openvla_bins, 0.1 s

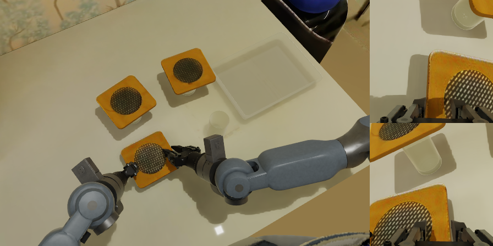R -52 82 949, -58 -16 79, 80 -24 54, 31. L -161 138 921, 12 -11 99, 78 -61 -16, 32. Camera 971, 0 -41 -91

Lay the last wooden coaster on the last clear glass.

128 128 129 128 128 128 74 128 129 129 128 128 128 75
